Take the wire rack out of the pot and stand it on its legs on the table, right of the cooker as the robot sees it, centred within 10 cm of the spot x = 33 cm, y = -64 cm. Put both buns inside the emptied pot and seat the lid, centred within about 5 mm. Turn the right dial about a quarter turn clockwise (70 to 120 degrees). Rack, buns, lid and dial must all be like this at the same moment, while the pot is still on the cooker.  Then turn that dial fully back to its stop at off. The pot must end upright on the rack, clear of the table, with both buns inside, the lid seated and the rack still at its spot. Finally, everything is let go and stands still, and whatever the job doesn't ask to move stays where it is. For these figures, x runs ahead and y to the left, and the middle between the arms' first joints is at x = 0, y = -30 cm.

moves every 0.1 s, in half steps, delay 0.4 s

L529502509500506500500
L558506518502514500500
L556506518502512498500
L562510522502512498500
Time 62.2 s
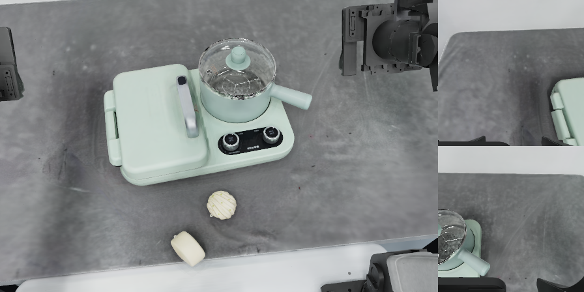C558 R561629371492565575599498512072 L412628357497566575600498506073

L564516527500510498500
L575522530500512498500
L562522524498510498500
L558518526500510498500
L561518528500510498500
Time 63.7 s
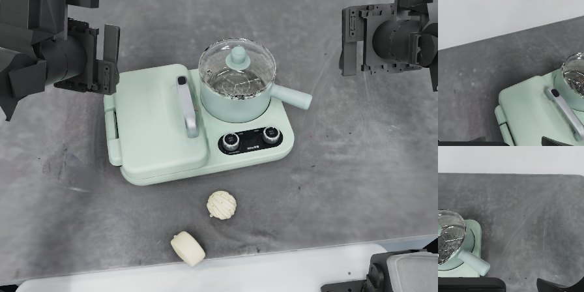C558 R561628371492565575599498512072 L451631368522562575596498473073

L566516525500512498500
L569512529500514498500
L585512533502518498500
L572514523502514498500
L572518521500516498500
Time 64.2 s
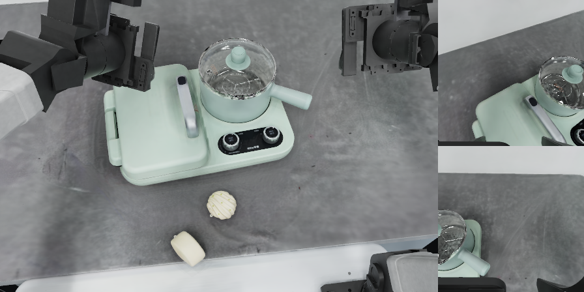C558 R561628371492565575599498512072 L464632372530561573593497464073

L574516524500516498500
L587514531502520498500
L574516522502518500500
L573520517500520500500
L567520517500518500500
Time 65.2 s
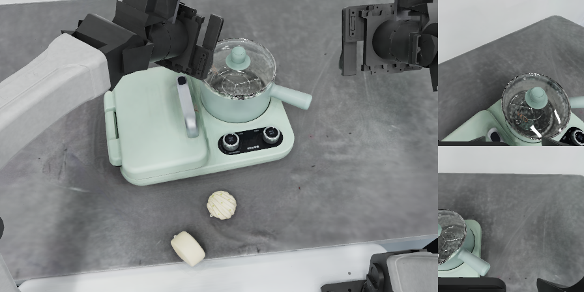C558 R561628371492565575599498512072 L491634382544557569585497448073

L532522505498510502500
L530524503496510504500
L530524503496510504500
L530524503496510504500
L528528501496510504500
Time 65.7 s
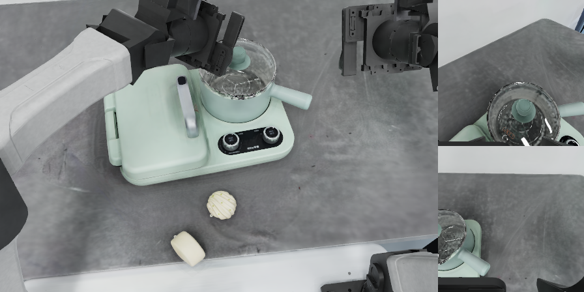C558 R561628371492565575599498512072 L499634385549556567582497443073

L522530498494508503500
L516532498494506503500
L512528497494506503500
L511526495496504504500
L510526497496504504500
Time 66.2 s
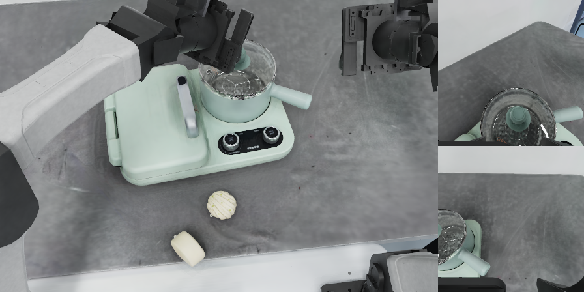C558 R561628371492565575599498512072 L503634386551555566580497440073

L510526497496504504500
L508526497496504504500
L506520499496504504500
L502508498
hold
L498496498
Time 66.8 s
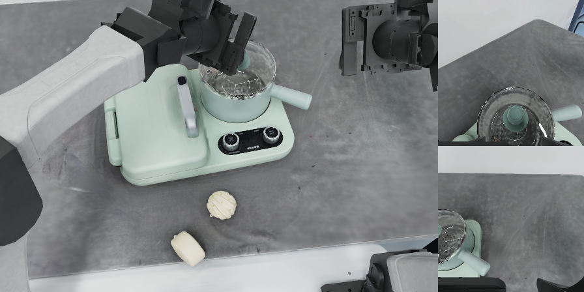C558 R561628371492565575599498512072 L505636386552556565579497439073

L498496498
L498498498
hold
hold
hold
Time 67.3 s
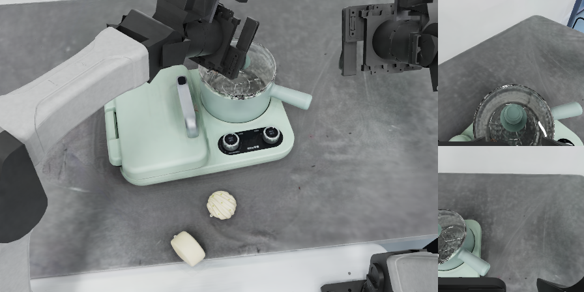C558 R561628371492565575599498512072 L505638386552557563578497438073

hold
hold
hold
L513510515500498500481
L523522528500498500481
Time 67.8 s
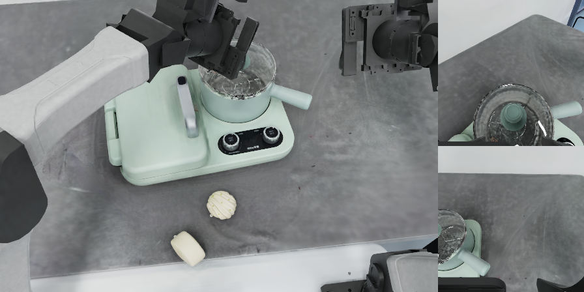C558 R561628371492565575599498512072 L505638386552558563578497438073

L523524528500498500490
L521538528498498500508
L519536528
L521526530
L519516530
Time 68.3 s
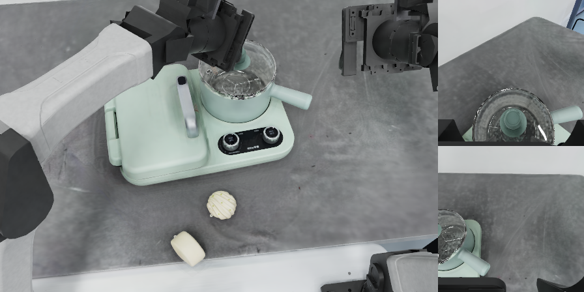C558 R561628371492565576599498512072 L507638388553557563578497437050

L517512526
L516508524
L514510524
L514512522
L514514522
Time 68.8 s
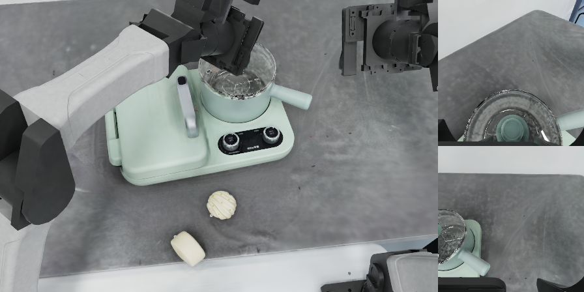C558 R561628371492565576599498512072 L510645392552559562578497437053

L512512519
L510508517
L507504513
L507502511
L505502511
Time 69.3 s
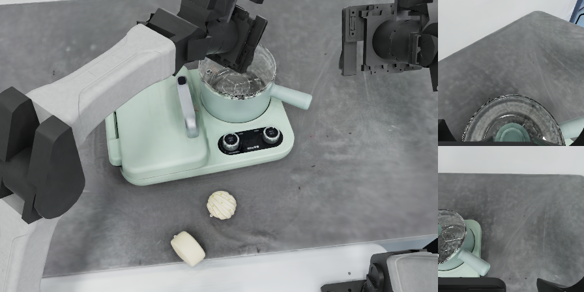C558 R561628371492565576599498512072 L512646395552559562578497437053

L505502511
L505504509
L503502506
L502502504
hold
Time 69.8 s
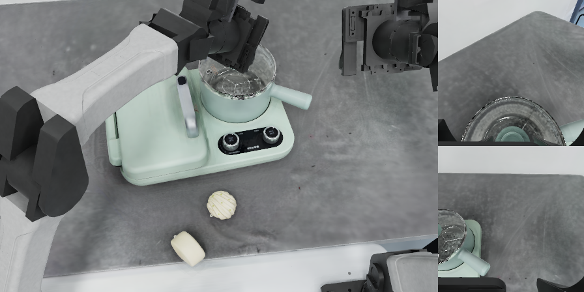C558 R561628371492565576599498512072 L513647395552559562578497437053

hold
hold
hold
hold
L498500500500500502460
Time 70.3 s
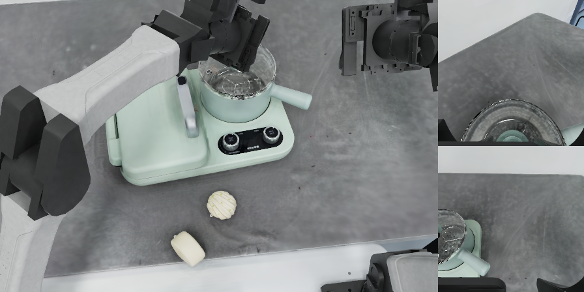C558 R561628371492565576599498512072 L514647396553557563578497437053

L498500500500500502460
L498500498500500502460
L498502498500502502473
L500502498500502502474
L498502498500502502474
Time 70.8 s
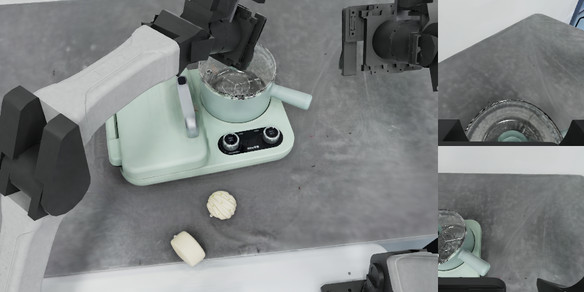C558 R561628371492565576599498512072 L514647397552557563578497438033

L498474498
L498448498
L482426494500498500490
L467410493502496498490
R479508506494494497500 L437424488504490498490
R457516512488490497500 L415436483504486496490
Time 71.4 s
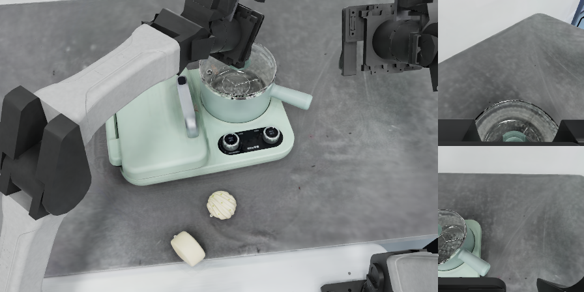C558 R561628371492565576599498512072 L513647397552557563579497438027

R440524516482486494500 L397440484507482495490
R432538515475484493500 L394428491513480493490
R431548511471486491500 L404416498517480488490
R429550511467486489500 L410418499519480488490
R447544503473490491500 L436422501521484488490
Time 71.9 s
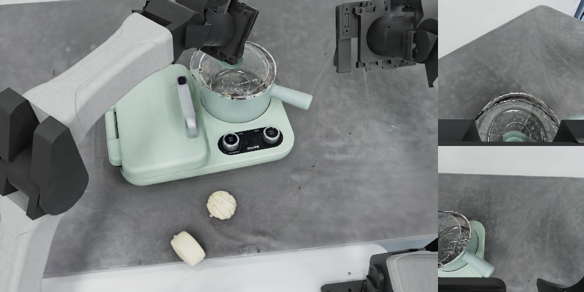C558 R557628373489565575599498516072 L507644393548564560580497440027

R447542503473490491500 L436426501521484488490
R446544501471488489500 L432428501521482488490
R429546507469484489500 L418432496519480488490
R442544500473488489500 L428430501519482490490
R446548497471488489500 L425428504521482490490
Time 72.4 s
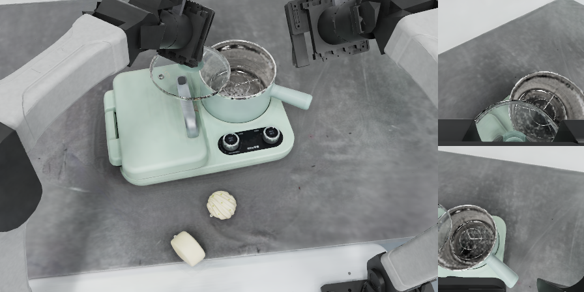C558 R542633378483575564596497529072 L489642391540566564586497449027

R446546495469486489500 L423430502521482490490
R431546503467482489500 L414438493519482492490
R446544497471486489500 L430440495519484492490
R457546486471488489500 L428438497519484492490
R468542481473488489500 L426438496519484492490
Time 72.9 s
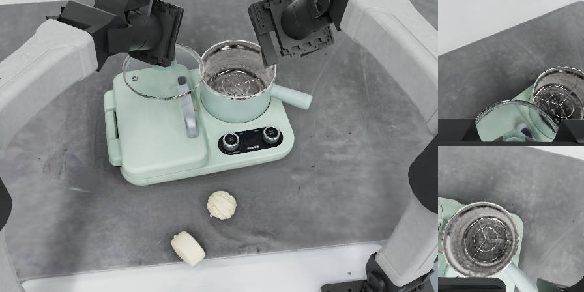C558 R530638382480582554592497538072 L477641389535565568590497456027

R463538488473488489500 L412442493519482492490
R473534485479490492500 L408442491519482494490
R488532479481492492500 L414444491519482494490
R505528472483494492500 L432444493521486494490
R506524479487496493500 L448450493519490496490
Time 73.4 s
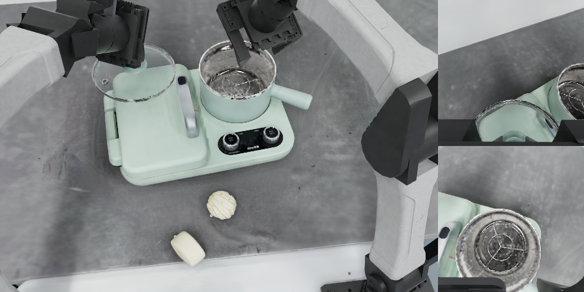C558 R519641386480588543589498546072 L463639387528565571594497465027

R504522484488496495500 L462452496519494496490
R501522486490496495500 L468452499519496496490
R501520488490498495500 L472454497519496496490
R501518492492498495500 L474452497519498496490
R501512494 L476450498519498496490
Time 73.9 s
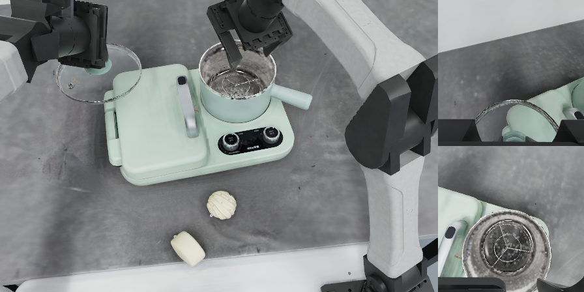C558 R515643385480590538587499549072 L446638385519564574597498477027

R498502498 L478450500519498496490
R496494502 L478452498518498498490
R496492504 L478454498518498498490
R498494504 L484454498518500498490
L490454499518502498490
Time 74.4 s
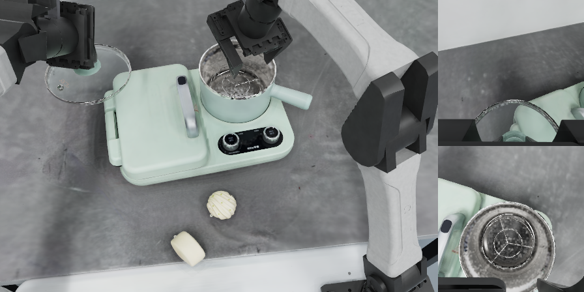C558 R516646384482593533587499550072 L441637384516564575598497481027

L494454499518502498490
L496454500518502498490
L496454502518502498490
L496452502518502498490
L496456502516502498490
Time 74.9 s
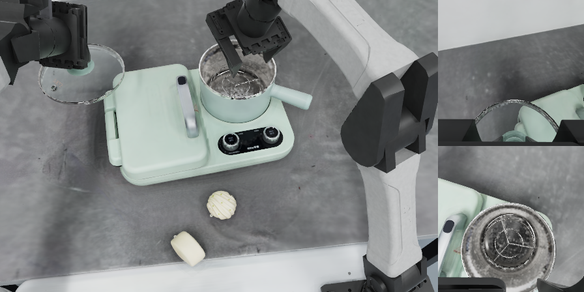C558 R516645384482592533586499550072 L438637384515564576598497483027

L498468504512500499490
L498486504506500499490
L500504502
L500512500
L500512500
